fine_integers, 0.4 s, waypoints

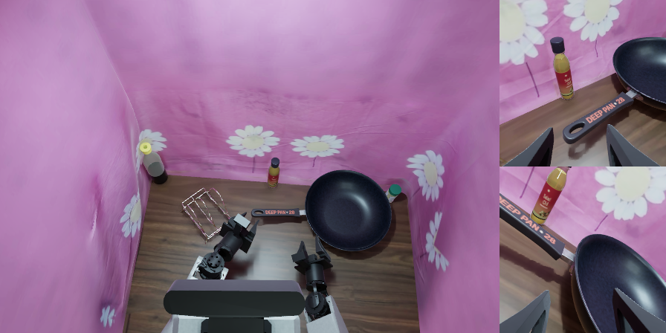R 423 -212 137, 97 4 -23, 17 -82 55, 52. L 470 -15 222, 79 -51 -34, -55 -83 -5, 44. Camera 78 -19 1367, 45 1 -89, 2 -100 0
42344,-21239,13709,21176,7007,16977,5195,46975,-1547,22165,22455,-7214,15962,4379

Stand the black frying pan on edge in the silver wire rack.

43825,-18166,9602,16605,10199,16578,5376,46408,-17454,18507,21321,-13287,12571,4542
